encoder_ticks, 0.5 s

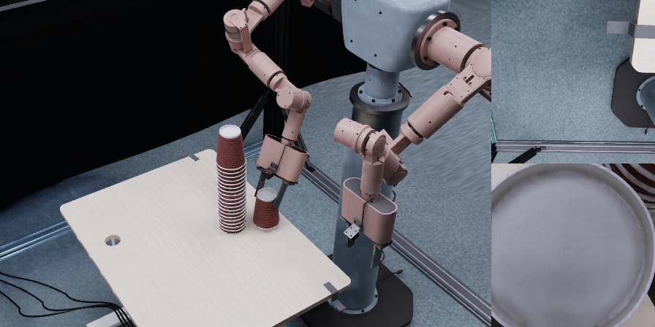R joints -25 103 -16 -75 39 71 88, 401 -18 98, 45 14 -88, 28 -96 -1, 68. L joints -129 -106 84 -103 27 138 13, 424 432 255, 0 2 -100, 4 -100 -2, 82. Camera 1288 1254 1414, -43 -67 -61, -84 54 0
1764,3225,1865,1194,2492,2860,3048,68,584,844,3003,879,2355,3621,2201,82

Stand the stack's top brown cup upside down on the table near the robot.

1733,3213,1893,1197,2463,2872,3024,66,584,844,3003,879,2355,3621,2201,82
